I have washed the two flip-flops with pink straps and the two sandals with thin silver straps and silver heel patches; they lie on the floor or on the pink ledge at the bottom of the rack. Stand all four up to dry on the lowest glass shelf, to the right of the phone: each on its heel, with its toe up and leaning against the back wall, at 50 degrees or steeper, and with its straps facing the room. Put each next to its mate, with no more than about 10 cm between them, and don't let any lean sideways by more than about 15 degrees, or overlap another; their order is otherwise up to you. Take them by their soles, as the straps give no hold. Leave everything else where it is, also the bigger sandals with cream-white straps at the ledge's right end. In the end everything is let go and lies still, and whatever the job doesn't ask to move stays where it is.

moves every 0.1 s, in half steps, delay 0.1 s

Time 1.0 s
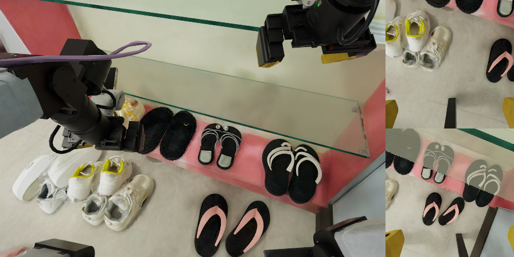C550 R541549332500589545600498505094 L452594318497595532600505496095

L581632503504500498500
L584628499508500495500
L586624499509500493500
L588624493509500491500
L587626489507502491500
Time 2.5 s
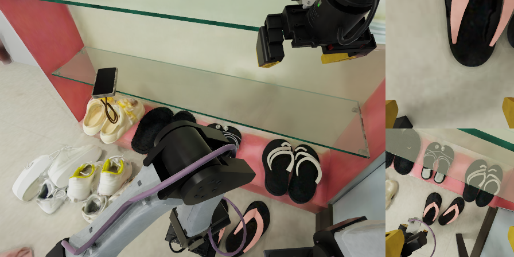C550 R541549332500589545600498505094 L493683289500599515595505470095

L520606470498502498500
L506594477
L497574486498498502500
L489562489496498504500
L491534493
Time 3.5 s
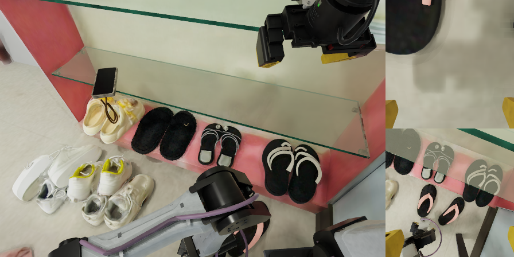C550 R541549332500589545600498505094 L500705286504599515595501467095

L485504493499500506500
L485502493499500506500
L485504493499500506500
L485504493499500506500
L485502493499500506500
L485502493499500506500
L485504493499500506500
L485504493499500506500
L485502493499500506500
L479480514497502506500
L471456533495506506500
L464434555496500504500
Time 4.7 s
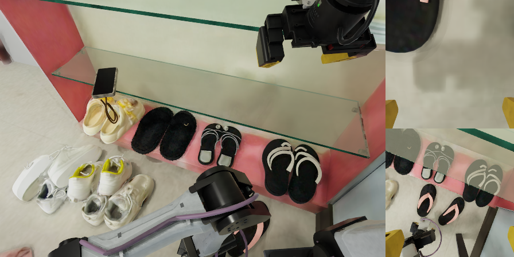C550 R541549332500589545600498505094 L498704286503599514594502467095

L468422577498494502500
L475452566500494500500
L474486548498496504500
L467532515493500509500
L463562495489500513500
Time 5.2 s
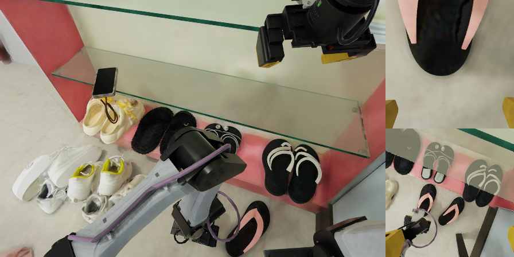C550 R541549332500589545600498505094 L494695300504599516597500475095

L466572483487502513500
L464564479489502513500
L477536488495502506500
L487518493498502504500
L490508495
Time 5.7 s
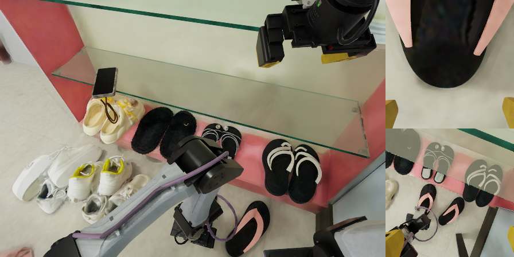C550 R541549332500589545600498505094 L492705300501599514597502475095

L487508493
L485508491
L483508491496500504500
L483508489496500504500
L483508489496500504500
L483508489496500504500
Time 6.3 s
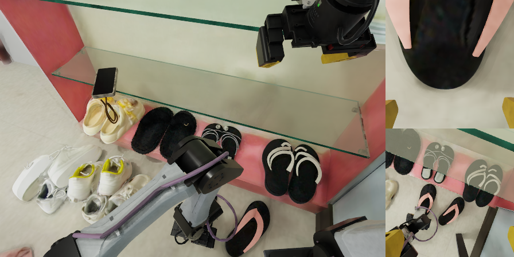C550 R541549332500589545600498505094 L493705301502599514597502475095

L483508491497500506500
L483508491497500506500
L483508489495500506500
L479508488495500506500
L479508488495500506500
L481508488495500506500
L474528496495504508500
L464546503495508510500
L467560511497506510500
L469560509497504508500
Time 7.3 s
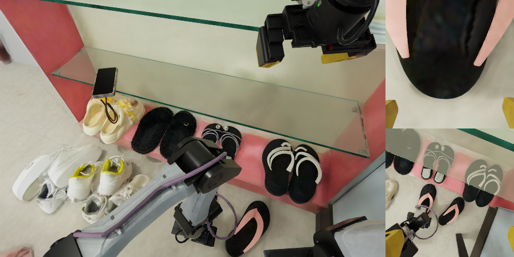C550 R541549332500589545600498505094 L493708303502599515597502474095

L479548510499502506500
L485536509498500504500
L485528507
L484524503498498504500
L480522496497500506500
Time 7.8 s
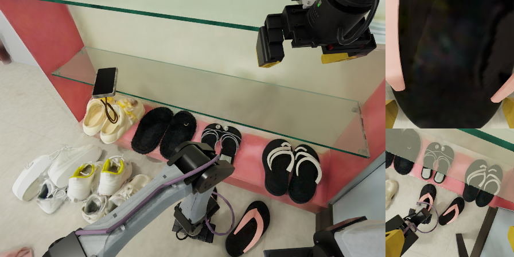C550 R541549332500589545600498505094 L493715307503599516597501475095

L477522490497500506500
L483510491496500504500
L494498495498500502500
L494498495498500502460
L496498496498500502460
